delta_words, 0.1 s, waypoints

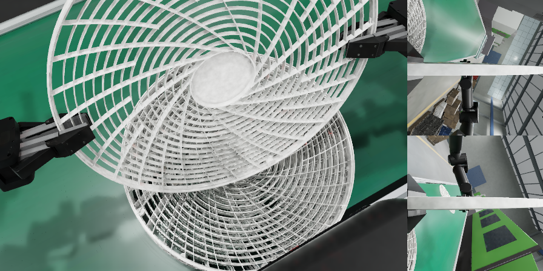R 218 478 315, -95 -4 -31, -30 40 87, 14. L -166 477 180, 94 -2 35, 31 -40 -86, 14. Camera 836, 0 94 34, 100 0 0

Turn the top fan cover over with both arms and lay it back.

R right 2 down 18 away 9 tipnear 22 cw 2 tipright 1 close 14 L right 6 down 22 near 6 tipnear 18 ccw 5 tipright 13 close 14
